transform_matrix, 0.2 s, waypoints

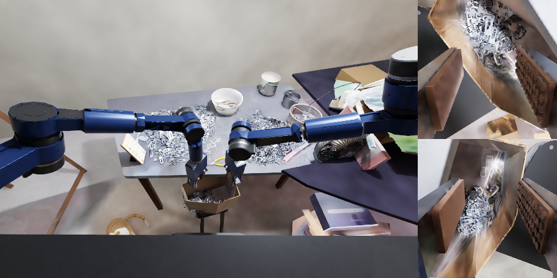R 394 -99 21, 0 0 -100, -91 -41 0, 38. L 383 48 18, 0 1 -100, 81 -58 -1, 38. Base. Camera 22 2 757, 63 0 -77, 0 -100 0
right matrix: 0.412 -0.911 0.001 0.394 -0.911 -0.412 -0.004 -0.099 0.004 0.001 -1.000 0.021; gripper: 0.038
left matrix: 0.584 0.812 -0.001 0.383 0.812 -0.584 0.008 0.048 0.006 -0.005 -1.000 0.018; gripper: 0.038
base: 0.000 0.000 0.000

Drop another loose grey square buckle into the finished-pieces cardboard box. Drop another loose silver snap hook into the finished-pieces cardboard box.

right matrix: 0.410 -0.912 0.002 0.394 -0.912 -0.410 -0.004 -0.099 0.005 0.000 -1.000 0.021; gripper: 0.039
left matrix: 0.585 0.811 -0.001 0.383 0.811 -0.585 0.007 0.049 0.005 -0.005 -1.000 0.019; gripper: 0.039
base: 0.000 0.000 -0.001
